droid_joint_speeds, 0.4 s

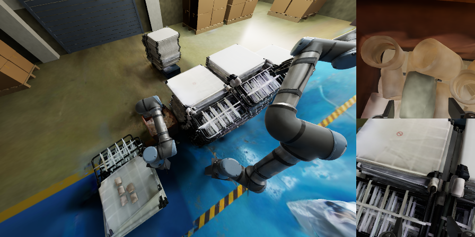R joints -113 -114 -43 -107 127 -80, 614 -519 1118, 31 52 -80, 85 -52 0, 60. L joints -62 -162 -82 -24 81 -292, 686 458 294, 10 -13 -99, -65 -76 3, 72. Camera -105 3 1592, 49 14 -86, 15 -99 -7

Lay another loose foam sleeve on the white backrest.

[0.00, 0.00, 0.00, 0.00, 0.00, 0.00, 0.32, -0.01, -0.06, 0.05, 0.00, 0.01, -0.02, 0.17]
